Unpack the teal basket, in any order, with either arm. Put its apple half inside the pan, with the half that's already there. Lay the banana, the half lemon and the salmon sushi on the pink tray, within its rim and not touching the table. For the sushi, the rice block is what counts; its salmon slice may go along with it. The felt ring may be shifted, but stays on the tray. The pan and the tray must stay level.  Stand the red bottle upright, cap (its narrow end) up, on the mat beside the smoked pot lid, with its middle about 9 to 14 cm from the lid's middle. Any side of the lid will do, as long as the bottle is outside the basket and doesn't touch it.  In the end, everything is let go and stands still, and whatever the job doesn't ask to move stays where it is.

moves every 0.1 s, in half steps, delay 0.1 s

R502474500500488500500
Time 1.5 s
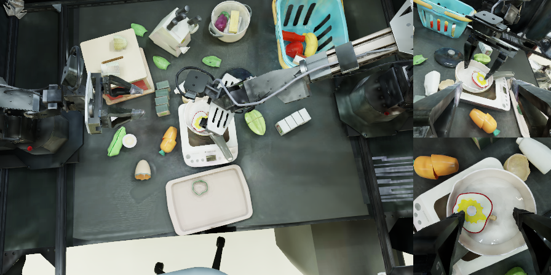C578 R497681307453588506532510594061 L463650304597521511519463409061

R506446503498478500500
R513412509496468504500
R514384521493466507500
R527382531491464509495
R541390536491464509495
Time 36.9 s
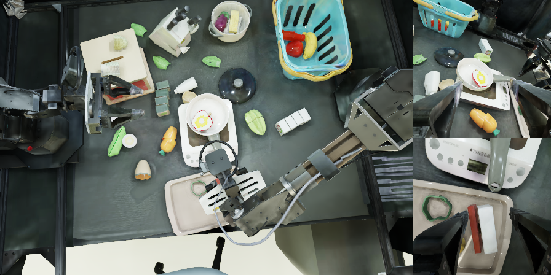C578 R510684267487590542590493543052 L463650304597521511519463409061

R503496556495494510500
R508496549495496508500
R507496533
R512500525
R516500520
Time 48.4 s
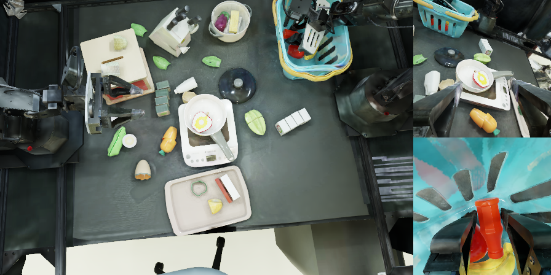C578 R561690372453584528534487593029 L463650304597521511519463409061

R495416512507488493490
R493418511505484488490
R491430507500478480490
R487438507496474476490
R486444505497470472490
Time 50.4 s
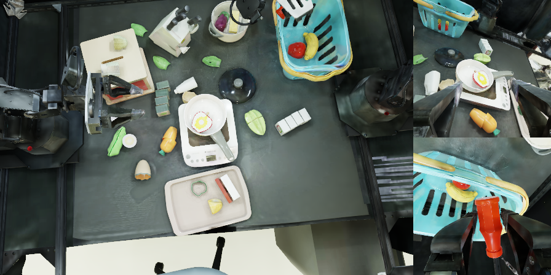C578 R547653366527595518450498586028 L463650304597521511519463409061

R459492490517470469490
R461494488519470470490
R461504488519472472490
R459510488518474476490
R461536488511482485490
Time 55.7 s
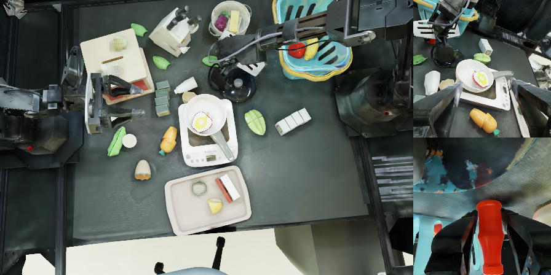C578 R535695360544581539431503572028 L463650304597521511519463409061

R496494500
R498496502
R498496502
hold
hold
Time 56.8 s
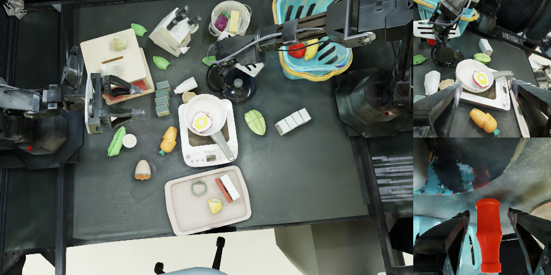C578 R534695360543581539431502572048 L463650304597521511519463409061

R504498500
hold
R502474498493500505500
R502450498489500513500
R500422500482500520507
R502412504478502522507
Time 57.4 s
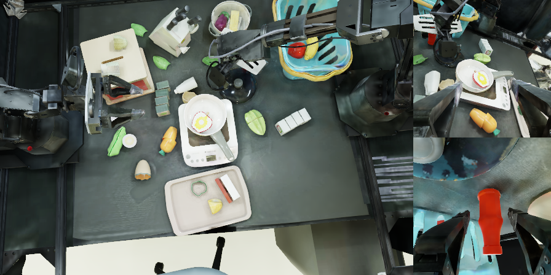C578 R533687358537586535430502571051 L463650304597521511519463409061

R506402505476510526506
R508396503476518526500
R512402501477522528500
R514410501479526528500
R524432504481528528500
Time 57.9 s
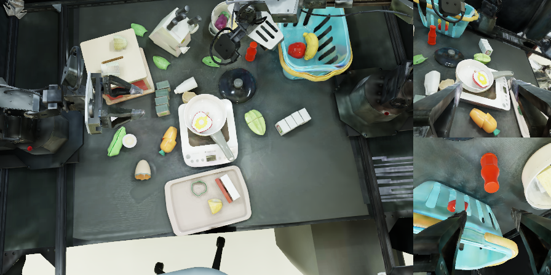C578 R536669358524595517437502578056 L463650304597521511519463409061

R531450507481530528500
R544468506481530528500
R550480505483530529500
R558488505485530529500
R564494506485530527500
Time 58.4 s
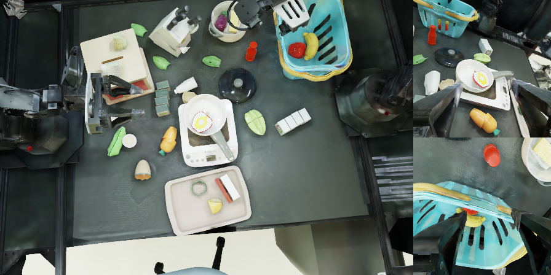C578 R546658359502600501457500590056 L463650304597521511519463409061

R566502506487532529500
R562508508489532529500
R556516507489532529500
R550522507489532529500
R546536506492526523500
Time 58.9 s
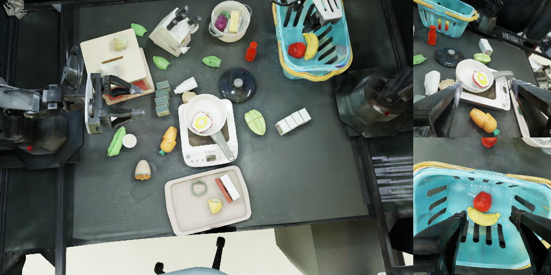C578 R559657360482598496477499597056 L463650304597521511519463409061

R542550506495518516500
R532568505495510508500
R522574504496506504500
R514570503
R508554503494502499500
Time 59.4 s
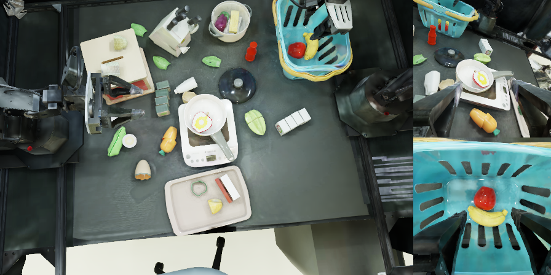C578 R567668361471596498486498599056 L463650304597521511519463409061

R506548503494502497500
R504546500494502497500
R504546500494504497500
R504542500494504497500
R504534500494502497500
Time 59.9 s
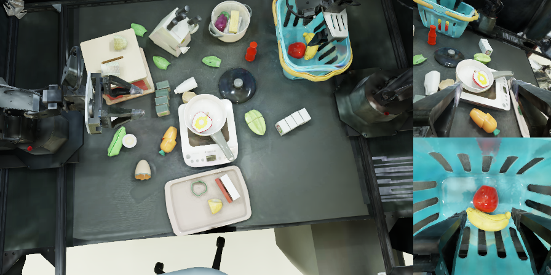C578 R568674361471596498486498599056 L463650304597521511519463409061

R502532500494502497500
R502532500492502497500
R502532500492502497500
R502532500494504497500
R502526500494504497500
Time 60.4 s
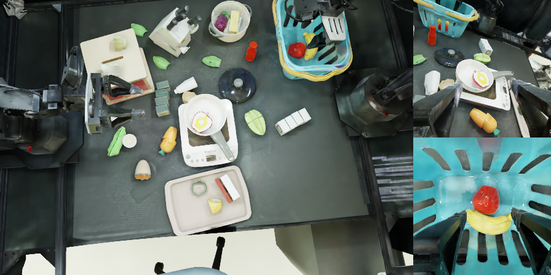C578 R568678361471596498486498599056 L463650304597521511519463409061

R500522500494502497500
R500518498494502497500
R500516498494502497500
R500516498494502497500
R502516498492502497500
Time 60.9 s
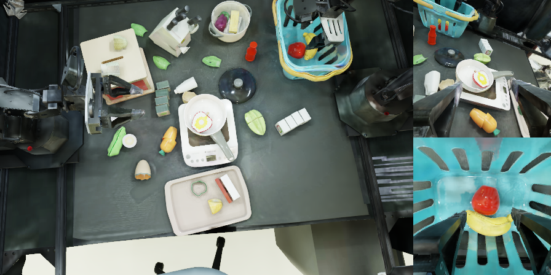C578 R568679362471596498487498599056 L463650304597521511519463409061

R500512498
R502506500
hold
hold
hold
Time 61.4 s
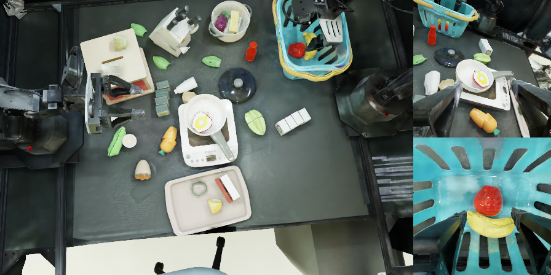C578 R568681361472596496487501599056 L463650304597521511519463409061

hold
R500518502500504500500
R502536504500506500500
R502534502500506500500
R502532500
R502534498500504500500
R502526498
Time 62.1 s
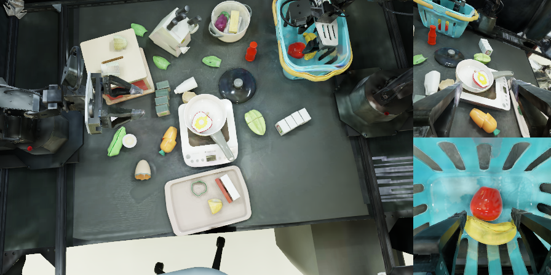C578 R568687362472596497490501600056 L463650304597521511519463409061

R502524496
R502524496
R502524496
R502518496
R502516496
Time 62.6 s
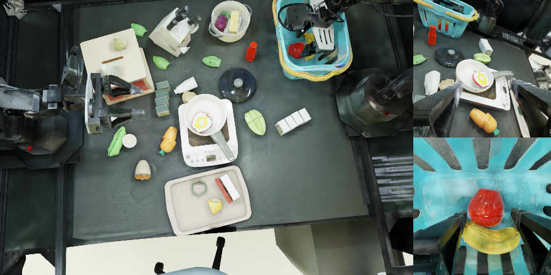C578 R568692362472596497492500600056 L463650304597521511519463409061

R503518494
R503518494
R503516494
R503510494498500498460
R503506494498500498460
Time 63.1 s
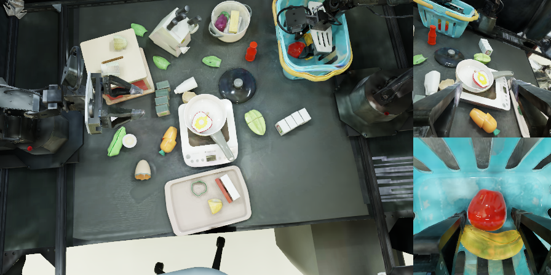C578 R568694362472596497492500600053 L463650304597521511519463409061

R500502496500500500460
R503502494500500498460
R503504494498500498460
R502502496500500500460
R502502496
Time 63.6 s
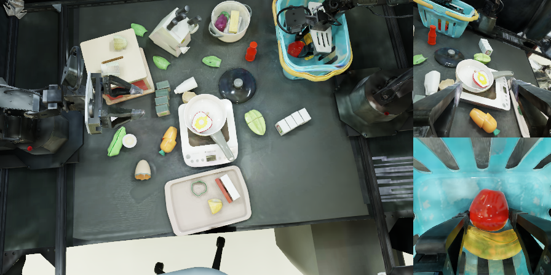C578 R568695362472596497493501600048 L463650304597521511519463409061

R502502496
R502502496
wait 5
R500480498
R498456498
R496428500
R489408507
R478394502504508504490
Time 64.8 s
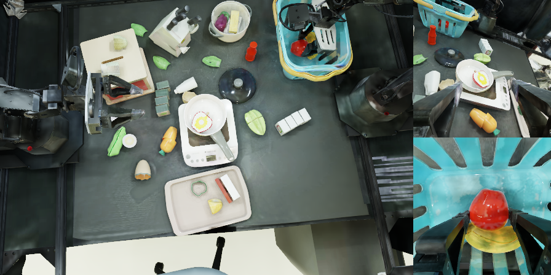C578 R569687361473596495493503600048 L463650304597521511519463409061

R468388495503518506490
R457388486505528511490
R450392481507536515490
R446398477509540515490
R444398477509540515490
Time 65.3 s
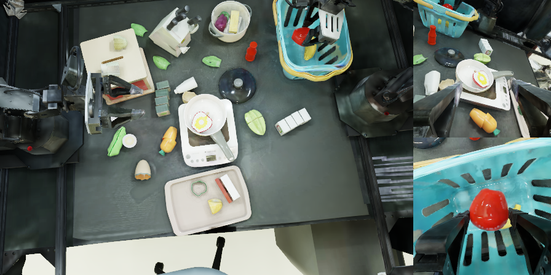C578 R563668357470595502516503599048 L463650304597521511519463409061

R446410477509536515490
R446418477511534515490
R448430477511532513490
R448438477511528511490
R448446477509528511490
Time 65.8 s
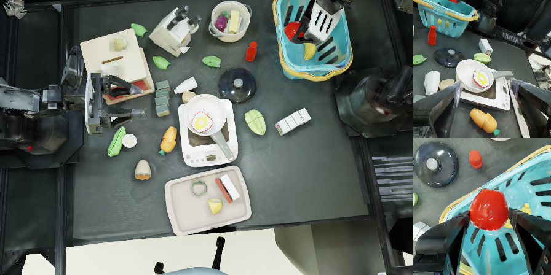C578 R553654351467593516547501588048 L463650304597521511519463409061

R446452477509526513490
R442460475509526511490
R440466472511526509490
R437472468511528509490
R435476466511528509490
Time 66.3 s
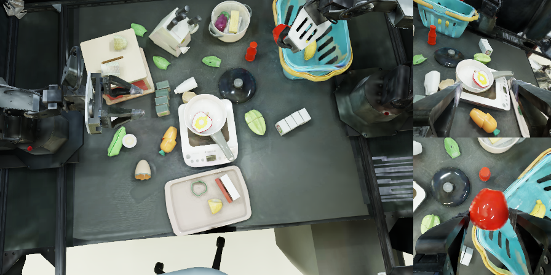C578 R544649345468591527566501576048 L463650304597521511519463409061

R429482463511528509490
R423488459511530509490
R442486471509518509490
R444490471509518507490
R437494468511526509490
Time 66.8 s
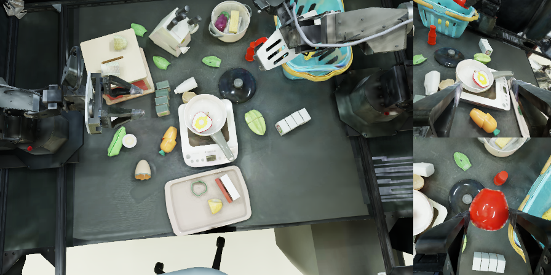C578 R532650336473588540582499558048 L463650304597521511519463409061

R446492473509518507490
R445494467509518507490
R439496468509526509490
R433504464511532509490
R434508458511530507490
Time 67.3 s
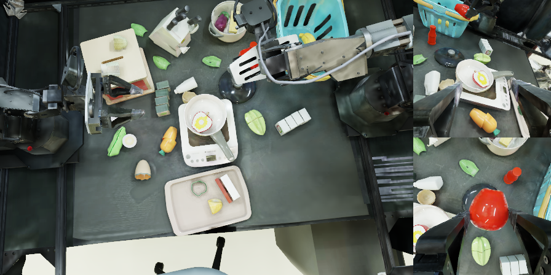C578 R522653330480585549591498541048 L463650304597521511519463409061

R437510462511530507490
R441512466511532507490
R445516469511532509490
R448518471513532507490
R450520471511532507490
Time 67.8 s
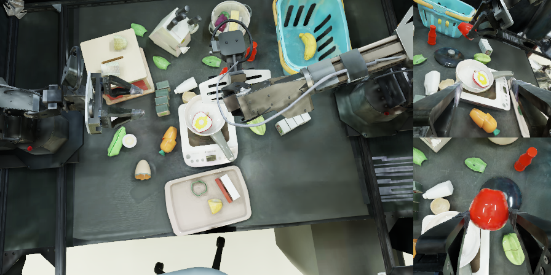C578 R510662321495580560599496513048 L463650304597521511519463409061

R450520471511530507490
R454520472509528507490
R458514476509524507490
R470502481505516507490
R475496486503512506490
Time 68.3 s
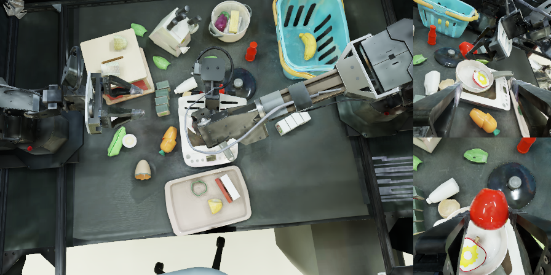C578 R503670317507576565600496494048 L463650304597521511519463409061

R477496486503512506490
R479496488503512506490
R479492488503510506490
R483484490503506506490
R487484491501502508490
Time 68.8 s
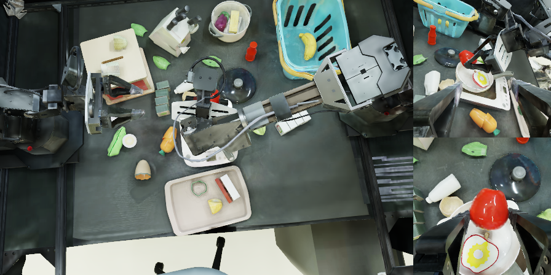C578 R500675315514574566599495485048 L463650304597521511519463409061

R489488493501500508490
R489490493501498508490
R490492495501500508490
R492488495501500506490
R494484497
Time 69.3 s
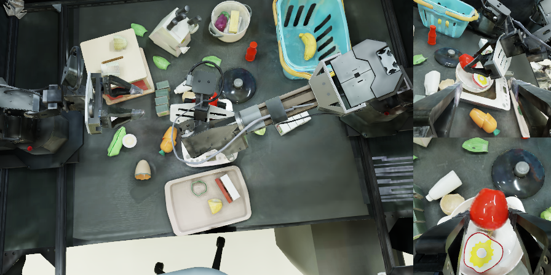C578 R500677314513574566599496484048 L463650304597521511519463409061

R494480497501498506490
R494478497499498506490
R494478497501500506490
R494476495501498506490
R494478497
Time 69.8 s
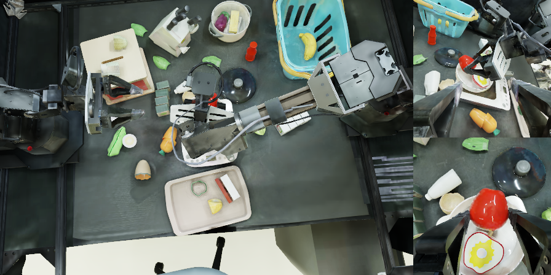C578 R500677314513574566599496485048 L463650304597521511519463409061

R494478497499500506490
R496480502
R496484502
R496488502
R498494502
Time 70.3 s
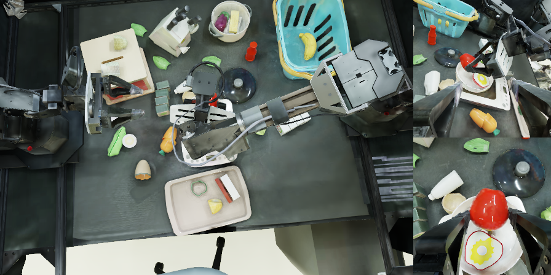C578 R499675314512574566599497485048 L463650304597521511519463409061

hold
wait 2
R498512500
R496524498
R496524498
R500532498
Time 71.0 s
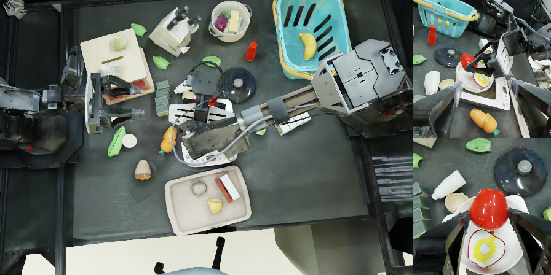C578 R498675313510575566599500485048 L463650304597521511519463409061

R502536496
R502542496
R504542496503498492490
R507544495503498492490
R507544495501500494490
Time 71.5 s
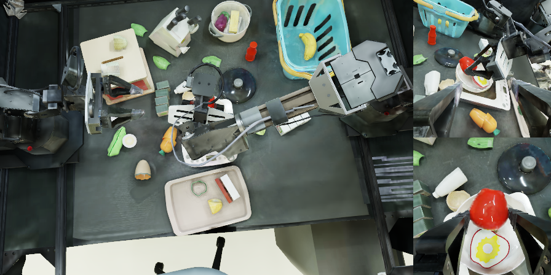C578 R497678313509575565599501484048 L463650304597521511519463409061

R507544495501500492490
R509542493501498492490
R511538495503498492490
R511532495503498492490
R511530495503498492490
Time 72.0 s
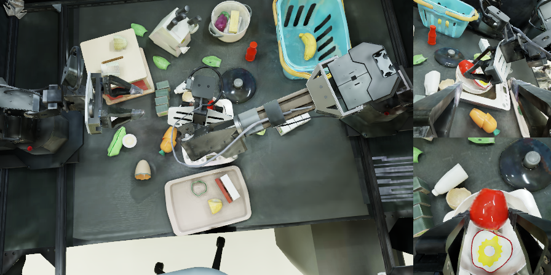C578 R497680313509575565599502484048 L463650304597521511519463409061

R510530497503498490490
R510530497503498490490
R510522497501500492490
R506514499
R504506500
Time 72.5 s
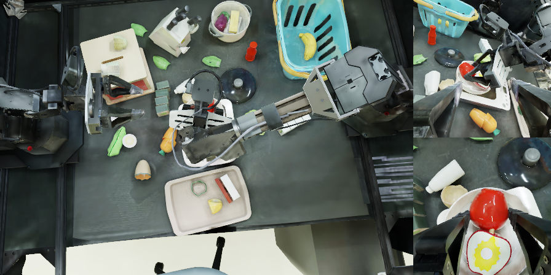C578 R498683312511574566599499485048 L463650304597521511519463409061

R504506500
R502504500
hold
hold
hold
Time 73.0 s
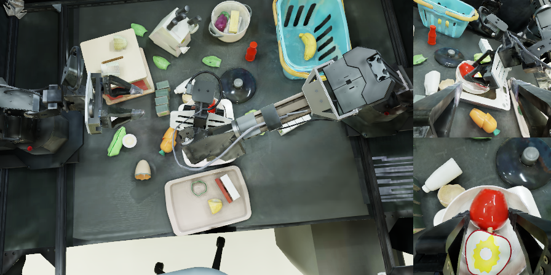C578 R498683312512574566599498484048 L463650304597521511519463409061

hold
R498498500500500502514
R500498500500500502509
R498498500500500502507
hold
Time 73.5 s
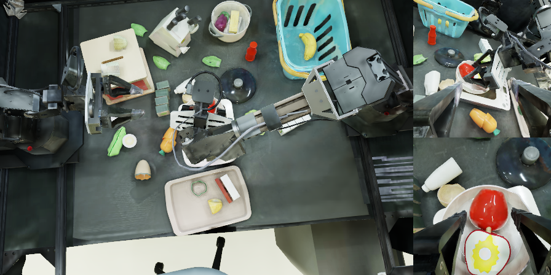C578 R498684312512574566599498485056 L463650304597521511519463409061

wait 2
R502474502
R502450502
R511418507494500499500
R517392512488500501500
R530386523478502500500
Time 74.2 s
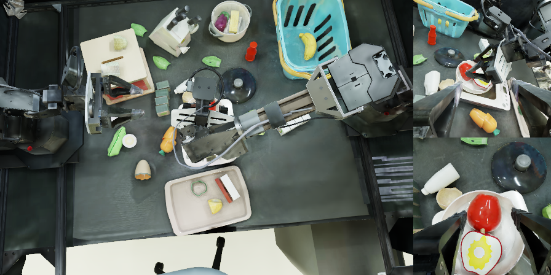C578 R500677312513575565599495486056 L463650304597521511519463409061

R541390534472504499500
R554414545472506497495
R562434548476504496495
R549460535484502497500
R549470533486502497500
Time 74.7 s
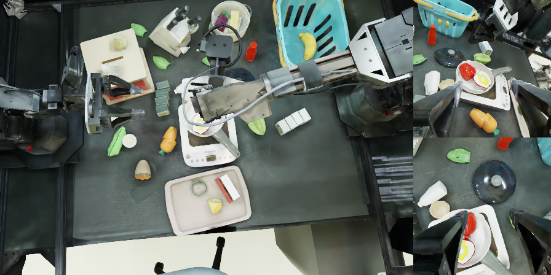C578 R511659319517585550598489485052 L463650304597521511519463409061

R559474536484500497500
R545478532488500499500
R549480537488502499500
R559484540488502497500
R551484535490502499500
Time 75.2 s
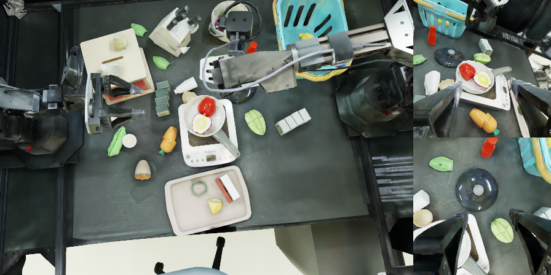C578 R522655326520589542598484487052 L463650304597521511519463409061

R555486539490502497500
R561490540490500497500
R557490537490500497500
R558492542488500497494
R564494542486500495494
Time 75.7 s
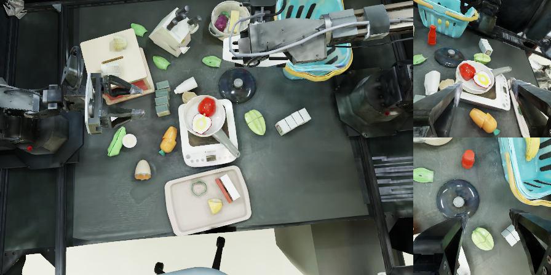C578 R533653333521591536598482489051 L463650304597521511519463409061

R570494547486502495500
R572498549486502495500
R572504547485500493500
R564504542486500495500
R565512540487500493500
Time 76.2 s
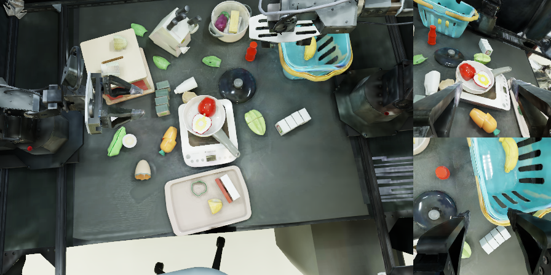C578 R548651342525593527597476492047 L463650304597521511519463409061

R566518542485500493500
R553518535487502493500
R553524535490502495500
R557534535492500497500
R549532531
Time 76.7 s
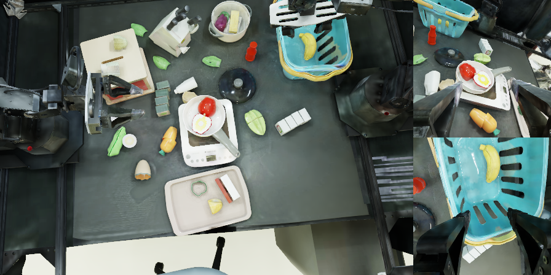C578 R561654350529594519596472495047 L463650304597521511519463409061

R545542532
R545554530
R540552528
R542554528
R538554526
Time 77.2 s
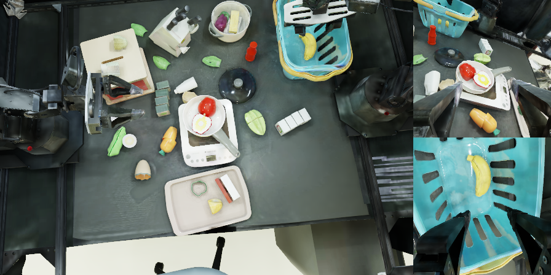C578 R571664357528594517596472495047 L463650304597521511519463409061

R536552525
R526540519
R519538514
R515536509
R513536507
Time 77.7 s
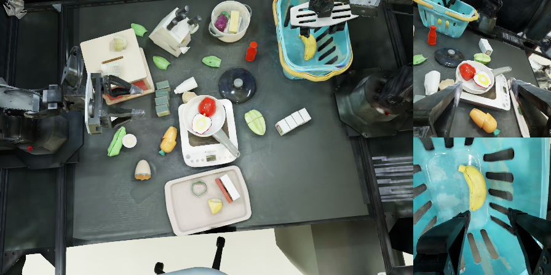C578 R576672360527595518596473495047 L463650304597521511519463409061

R511534507
R510530505497500494500
R508528505
R508528503
R506528503
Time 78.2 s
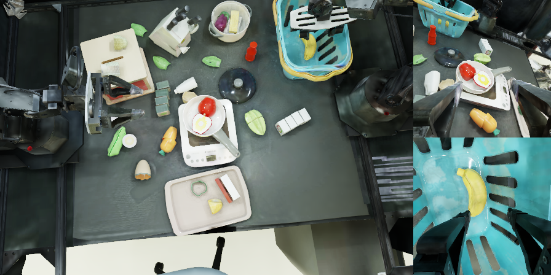C578 R577676361528594518596473496047 L463650304597521511519463409061

R506528501
R506522501
R506516501
R506514501
R506512501
